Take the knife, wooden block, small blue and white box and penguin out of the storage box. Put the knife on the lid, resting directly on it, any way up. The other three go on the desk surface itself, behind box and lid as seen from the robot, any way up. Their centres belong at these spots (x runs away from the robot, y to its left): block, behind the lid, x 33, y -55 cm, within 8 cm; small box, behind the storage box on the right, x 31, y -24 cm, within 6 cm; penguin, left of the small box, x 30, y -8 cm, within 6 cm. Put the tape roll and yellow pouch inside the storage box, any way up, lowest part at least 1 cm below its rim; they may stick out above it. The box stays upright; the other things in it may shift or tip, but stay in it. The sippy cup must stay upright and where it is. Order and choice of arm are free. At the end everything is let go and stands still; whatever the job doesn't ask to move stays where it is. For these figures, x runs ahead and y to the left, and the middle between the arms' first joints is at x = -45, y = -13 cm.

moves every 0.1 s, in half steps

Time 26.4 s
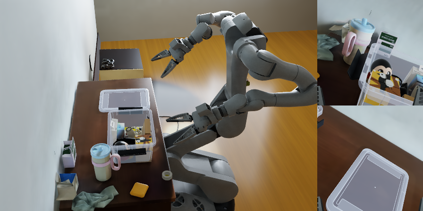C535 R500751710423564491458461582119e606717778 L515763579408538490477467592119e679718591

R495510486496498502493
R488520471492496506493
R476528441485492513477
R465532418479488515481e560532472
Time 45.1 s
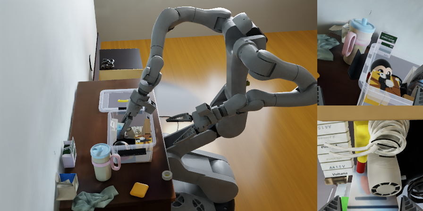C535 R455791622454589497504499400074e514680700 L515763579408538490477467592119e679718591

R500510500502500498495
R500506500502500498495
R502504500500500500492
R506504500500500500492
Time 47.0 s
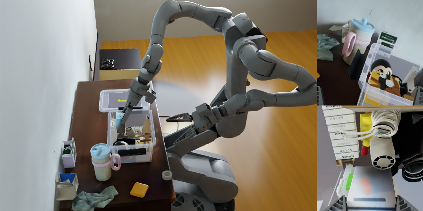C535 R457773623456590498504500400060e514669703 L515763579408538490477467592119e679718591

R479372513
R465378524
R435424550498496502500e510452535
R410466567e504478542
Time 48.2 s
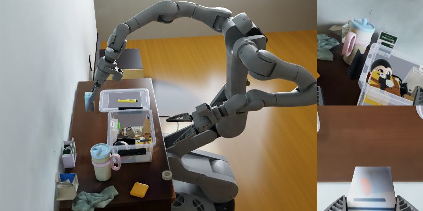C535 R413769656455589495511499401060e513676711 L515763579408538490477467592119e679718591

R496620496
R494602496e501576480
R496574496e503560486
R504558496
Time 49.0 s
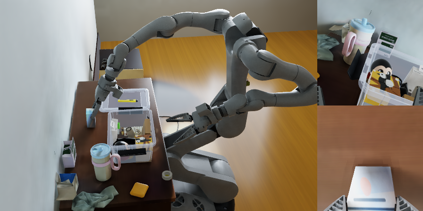C535 R412792656456589495511499401060e514692706 L515763579408538490477467592119e679718591

R498506500500500502526
R498502502500500502526
R498500504500500500516
R496496504
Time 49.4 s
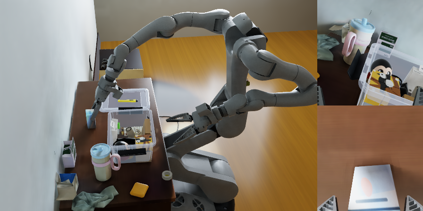C535 R412792656455589495510499401084e514693706 L515763579408538490477467592119e679718591

hold
hold
hold
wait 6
R508482500 L487500509494508500500
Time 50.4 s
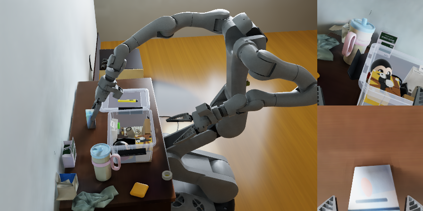C535 R413792656456589495511500401084e514691707 L514763580408538491477468592119e678719589

R516464501 L471500520490516503500
R534430500498504502500 L446498537482530505490
R548404497498506502500 L429498548474540506490
R566392492498514502500 L417496555468548504488
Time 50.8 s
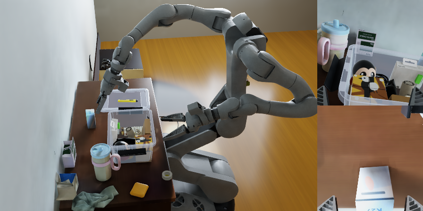C535 R422779657456590498508501400084e514679717 L503764587407536506499481598106e668727575

R577390487496520502500 L415496555464554502493
R583424475490526493500 L421494551466556494493e357532356
R578454469485534485500 L429494544467554488500
R564480470480542473495 L434492536463554486493
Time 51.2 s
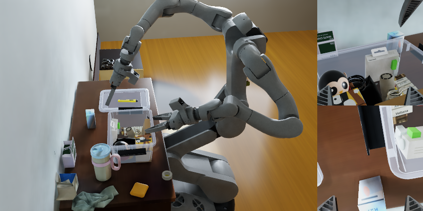C535 R439766653463593500486494401084e515670723 L489765599417546532537501593095e640731549

R552492471474548465495 L436490528463554486495
R549506475472550464492 L443490517463554486494
R554512473472550462492 L448490507463552486500
R558514472472552460492 L458490497461550486494
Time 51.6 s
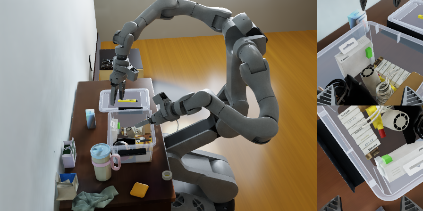C535 R450766647487599489450484415072e514674722 L482769607442566548572512569087e607714530

R560516470472552460493e501516514 L459480488461550490495e368354470
R564518470472552462492e503514524 L465472476458548497494
R558514470474552463493 L468464474456550499500
R564514466472552462492 L476462473458548501500e408454509
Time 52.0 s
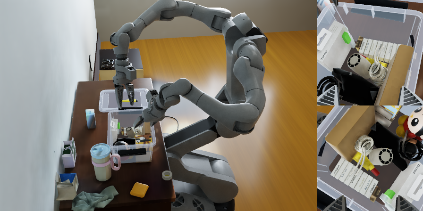C535 R463768640506595469419487443060e515678727 L482772605466583544591519536080e585695527

R566518468472550460493 L483462477462544500500e421464513
R566518472472550460492 L486464493478530501500
R566518470472552460494 L488472497486518501500
R563518474476546461492 L496488498494510500500
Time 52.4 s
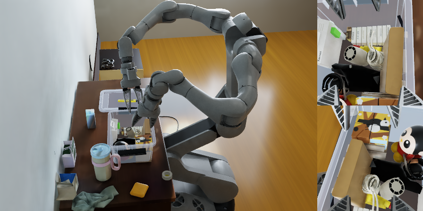C535 R475770632516582446403503476048e519686738 L481769603475590535597521514080e574691529

R559518480478542463494 L496490502e496480498
R543514485484530473500 L498496500e500478498
R534514492489520483500 L490490497
R518506493493510490500 L494492498
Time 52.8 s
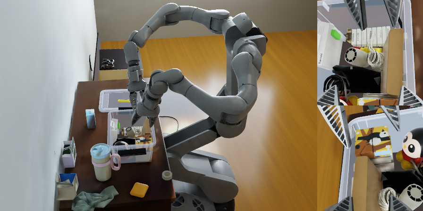C535 R482772629516573434402517494044e523692745 L481768603475590536597522513080e574688529

R512504499500504494500
R506498498
R504498496
R504496496
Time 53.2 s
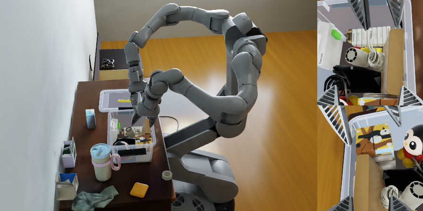C535 R483773629516573434402518496044e523693746 L481768603475590536597522513080e574688529

R504496496
R504498498
hold
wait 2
L492516506
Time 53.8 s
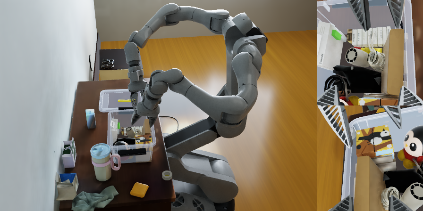C535 R483772629517573434402518496044e523693746 L481769603475590536597522513080e574689529

L489528513
L489530513
L491526511
L492520506
